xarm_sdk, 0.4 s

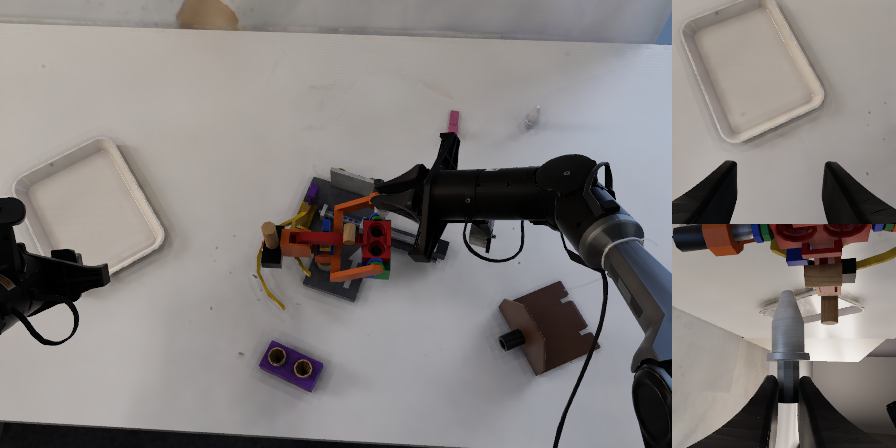R 356 -42 200, 21 83 -52, -97 23 -3, 10. L 227 329 242, 56 11 -82, 17 -99 -1, 47. Camera -1 -14 873, 43 4 -90, 6 -100 -2
right.set_servo_cartesian([355.5, -41.9, 200.5, -176.8, 58.7, -100.3])
right.set_gripper_position(88)
left.set_servo_cartesian([227.1, 329.0, 242.2, -179.1, -34.5, 9.2])
left.set_gripper_position(397)

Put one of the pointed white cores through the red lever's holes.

right.set_servo_cartesian([356.2, -40.2, 178.8, -184.2, 59.9, -108.1])
right.set_gripper_position(0)
left.set_servo_cartesian([227.8, 331.4, 247.9, -177.9, -36.2, 8.1])
left.set_gripper_position(393)
